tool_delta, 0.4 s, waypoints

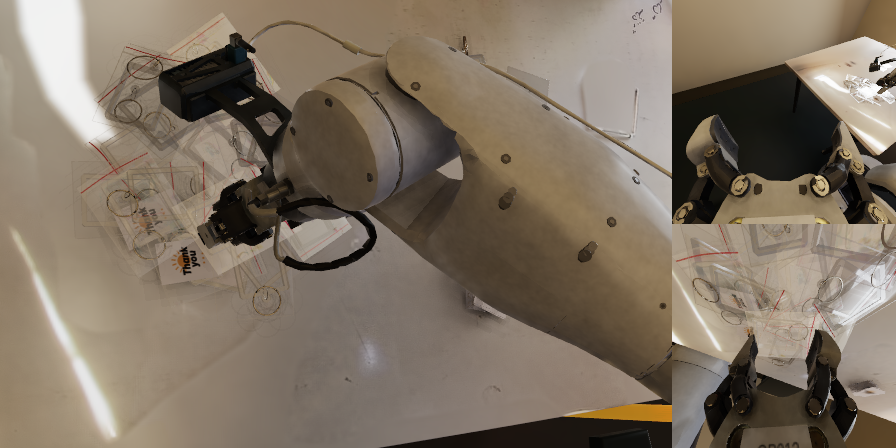R 159 664 143, -14 99 -4, 84 14 53, 70. L -435 402 30, 34 26 90, 94 -1 -35, 126. Camera 708, 34 92 20, 94 -35 0

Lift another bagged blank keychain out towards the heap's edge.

R490500483500505470485
